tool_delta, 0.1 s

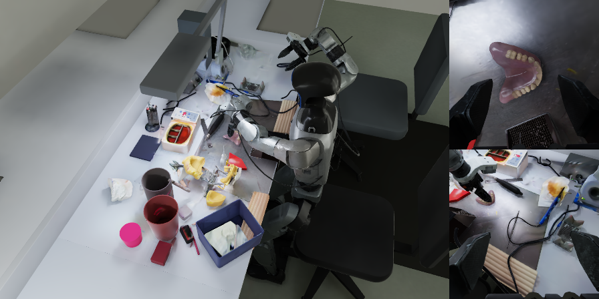R 237 892 1233, -78 60 -18, -20 4 98, 82. L 44 1083 1033, -14 98 14, 70 0 71, 65. Camera 1125, 0 76 65, 100 0 0

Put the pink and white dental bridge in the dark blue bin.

R500500500 L497498525503499491501
